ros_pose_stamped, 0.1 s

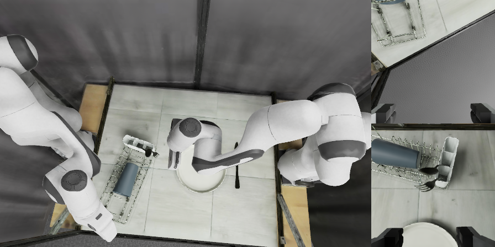R -15 60 229, -2 25 -97, 100 3 -1, 53. L -348 298 292, -50 -2 -87, -40 -88 25, 76. Camera -266 -5 1234, 34 2 -94, 9 -100 2
right_pose: {position: {x: -0.0147, y: 0.0601, z: 0.2286}, orientation: {x: -0.692, y: -0.711, z: -0.083, w: 0.096}}
right_gripper: {position: 0.0530}
left_pose: {position: {x: -0.3482, y: 0.2976, z: 0.2915}, orientation: {x: 0.938, y: -0.231, z: -0.247, w: 0.071}}
left_gripper: {position: 0.0764}

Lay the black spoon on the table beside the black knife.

right_pose: {position: {x: -0.0205, y: 0.1217, z: 0.2147}, orientation: {x: -0.765, y: -0.637, z: -0.093, w: 0.013}}
right_gripper: {position: 0.0626}
left_pose: {position: {x: -0.3482, y: 0.2976, z: 0.2913}, orientation: {x: 0.938, y: -0.231, z: -0.247, w: 0.071}}
left_gripper: {position: 0.0769}
